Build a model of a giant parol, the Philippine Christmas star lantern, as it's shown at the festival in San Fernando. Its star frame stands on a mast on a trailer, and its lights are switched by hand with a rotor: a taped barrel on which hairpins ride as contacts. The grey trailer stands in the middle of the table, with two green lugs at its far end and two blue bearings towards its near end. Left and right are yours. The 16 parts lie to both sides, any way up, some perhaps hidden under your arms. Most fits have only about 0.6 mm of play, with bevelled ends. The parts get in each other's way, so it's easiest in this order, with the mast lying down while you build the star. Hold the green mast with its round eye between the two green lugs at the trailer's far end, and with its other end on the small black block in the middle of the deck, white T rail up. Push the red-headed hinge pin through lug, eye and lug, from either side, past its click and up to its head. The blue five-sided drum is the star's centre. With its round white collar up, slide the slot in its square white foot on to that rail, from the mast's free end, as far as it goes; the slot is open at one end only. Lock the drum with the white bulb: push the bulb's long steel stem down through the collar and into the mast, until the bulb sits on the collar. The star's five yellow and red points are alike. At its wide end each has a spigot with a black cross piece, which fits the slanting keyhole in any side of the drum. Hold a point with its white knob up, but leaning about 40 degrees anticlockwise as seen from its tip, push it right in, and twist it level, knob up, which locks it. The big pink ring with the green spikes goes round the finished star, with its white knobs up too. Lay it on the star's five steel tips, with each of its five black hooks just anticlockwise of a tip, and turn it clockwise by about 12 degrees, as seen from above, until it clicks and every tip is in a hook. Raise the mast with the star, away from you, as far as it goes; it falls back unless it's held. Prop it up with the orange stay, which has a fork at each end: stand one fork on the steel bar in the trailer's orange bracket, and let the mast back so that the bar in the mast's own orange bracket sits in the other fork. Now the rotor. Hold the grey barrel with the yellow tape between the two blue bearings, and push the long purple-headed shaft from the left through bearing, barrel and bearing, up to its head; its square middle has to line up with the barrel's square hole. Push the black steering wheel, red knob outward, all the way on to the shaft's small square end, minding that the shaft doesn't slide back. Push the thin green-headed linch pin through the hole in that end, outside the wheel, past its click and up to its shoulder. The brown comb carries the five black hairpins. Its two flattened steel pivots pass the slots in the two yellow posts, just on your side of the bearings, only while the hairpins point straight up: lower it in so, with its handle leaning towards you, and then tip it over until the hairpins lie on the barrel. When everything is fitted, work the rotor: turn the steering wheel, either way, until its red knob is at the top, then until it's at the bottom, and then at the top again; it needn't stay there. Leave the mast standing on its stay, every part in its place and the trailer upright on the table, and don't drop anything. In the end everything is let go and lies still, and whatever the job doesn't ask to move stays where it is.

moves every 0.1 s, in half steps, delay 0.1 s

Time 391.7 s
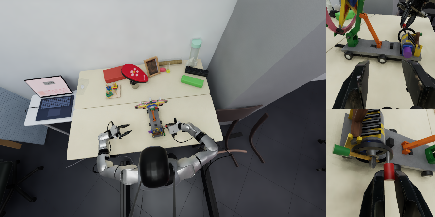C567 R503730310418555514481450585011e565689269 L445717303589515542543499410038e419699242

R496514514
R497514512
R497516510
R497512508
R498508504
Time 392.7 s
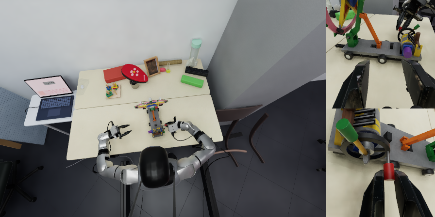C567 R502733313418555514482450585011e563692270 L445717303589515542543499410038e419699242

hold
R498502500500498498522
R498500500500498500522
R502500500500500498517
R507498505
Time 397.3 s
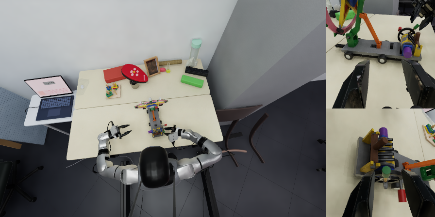C567 R500726300412545517483438577032e569687263 L445717303589515542543499410038e419699242

R496504498502500500468
R498504498502500500468
R499504496500498500482
R499502496500498500492
R498502498500498500492
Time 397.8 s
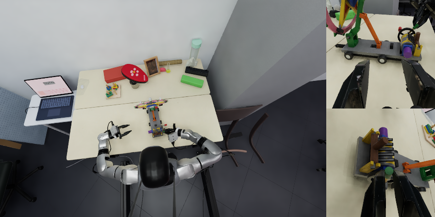C567 R500726300412545517483438576009e569687263 L445717303589515542543499410038e419699242

R498502498500498500492
hold
hold
hold
hold
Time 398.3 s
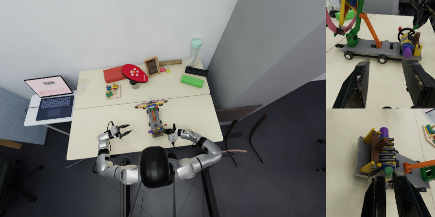C567 R500727299412545517483438576009e569687263 L445717303589515542543499410038e419699242

R500502500
R500506502
R499508506
R499508508
R500500500500500500492
hold
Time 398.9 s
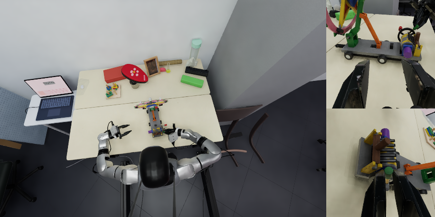C567 R499727299411544515482437576009e569688263 L445717303589515542543499410038e419699242

hold
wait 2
R504502502
R506502503
R505504505
R505506505
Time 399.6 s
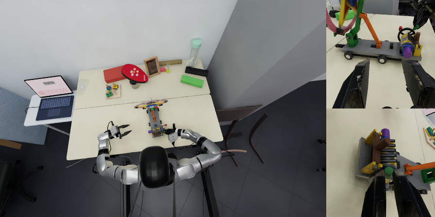C567 R499727299411544515482437576009e569688263 L445717303589515542543499410038e419699242

R505506507
R505508509
R505508507
R505508507
R505506507
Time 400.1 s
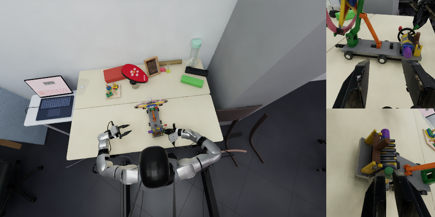C567 R499727299411543514482437576009e569688263 L445717303589515542543499410038e419699242

R505506507
R503506506
R505508507
R505508507
R503506506
R509504507
R515502506
R513502506500502498520
R513504506500502498520
R509502507500504498515
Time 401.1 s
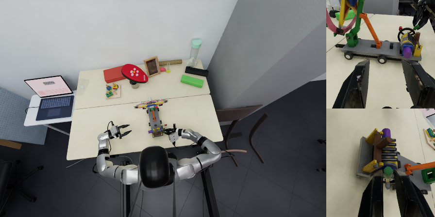C567 R500727299411543514481437576026e569688263 L445717303589515542543499410038e419699242

R505500505
R505500505
R505500505
R503498504
R516492502
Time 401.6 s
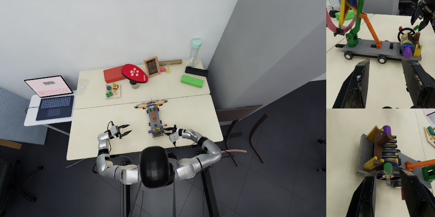C567 R501728300411544514481438576028e569688263 L445717303589515542543499410038e419699242

R528486500
R535478496
R533478496
R529480496
R523484497
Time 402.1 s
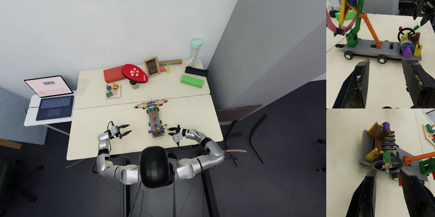C567 R507725299412545515481438576028e571683260 L445717303589515542543499410038e419699242

R516490498
R514492500
R514492500
R516490500
R516490500
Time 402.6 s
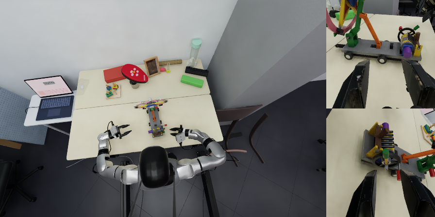C567 R511723298411544515482437576028e572681259 L445717303589515542543499410038e419699242

R516492500
R512494502
R508496501
R504498502
hold
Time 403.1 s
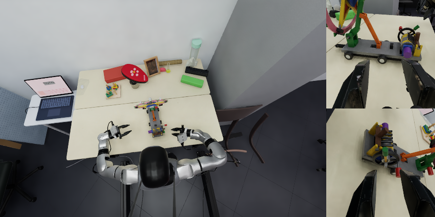C567 R513722298411544515482437576028e572679258 L445717303589515542543499410038e419699242

hold
hold
hold
hold
hold
hold
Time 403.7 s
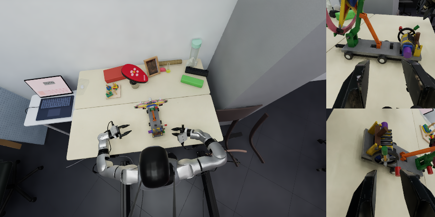C567 R513722298411544515482437576028e572679258 L445717303589515542543499410038e419699242

hold
hold
hold
hold
hold
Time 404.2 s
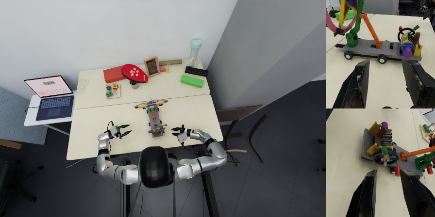C567 R513722298411544515482437576028e572679258 L445717303589515542543499410038e419699242

hold
hold
hold
hold
hold
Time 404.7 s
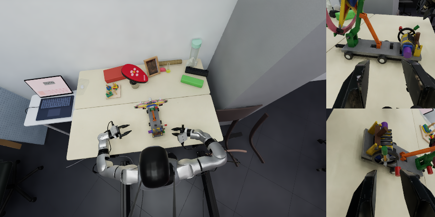C567 R513722298411544515482437576028e572679258 L445717303589515542543499410038e419699242

done
